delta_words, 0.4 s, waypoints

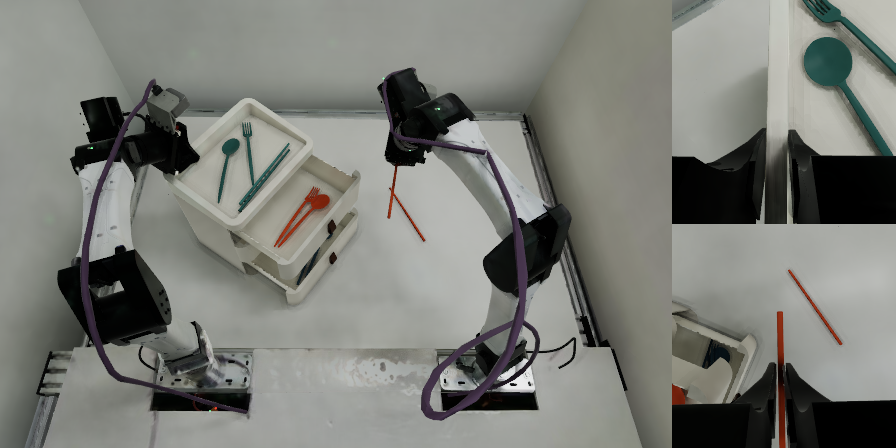R 147 707 573, 4 82 57, 98 7 -18, 4. L -293 698 575, 49 51 70, 83 -2 -56, 16. Camera 964, 2 87 50, 100 -2 0

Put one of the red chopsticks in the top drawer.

R left 159 up 17 near 45 tipaway 6 cw 9 tipleft 14 close 4 L right 0 tipaway 0 close 16
